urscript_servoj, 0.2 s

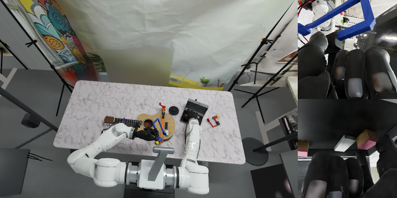R joints -78 -86 102 -70 -84 -7 17, 570 -291 31, 39 61 -69, -83 56 3, 33, tips 14 -134 209, 28 -161 197, 12 -122 113, 25 -126 115, 25 -115 98. L joints 74 -35 -47 -118 122 -4 53, 301 -12 293, 48 -65 -59, -35 -76 55, 16, tips -9 154 187, 1 166 190, -9 130 109, -4 126 98, 9 126 85. Camera -80 13 1416, 50 3 -87, 7 -100 0
servoj([-1.3529, -1.5029, 1.7824, -1.2169, -1.4635, -0.1184, 0.2956]) # right
rq_move(163) # right
set_thumb([0.014, -0.134, 0.209]) # right
set_index([0.028, -0.161, 0.197]) # right
set_middle([0.012, -0.122, 0.113]) # right
set_ring([0.025, -0.126, 0.115]) # right
set_little([0.025, -0.115, 0.098]) # right
servoj([1.2976, -0.6179, -0.8117, -2.0659, 2.1328, -0.0648, 0.9324]) # left
rq_move(212) # left
set_thumb([-0.009, 0.154, 0.187]) # left
set_index([0.001, 0.166, 0.190]) # left
set_middle([-0.009, 0.130, 0.109]) # left
set_ring([-0.004, 0.126, 0.098]) # left
set_little([0.009, 0.126, 0.085]) # left

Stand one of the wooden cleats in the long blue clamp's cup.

servoj([-1.3763, -1.5051, 1.8352, -1.1691, -1.3761, -0.1952, 0.1838]) # right
rq_move(152) # right
set_thumb([0.015, -0.134, 0.209]) # right
rq_move(255) # left
set_index([0.001, 0.167, 0.191]) # left
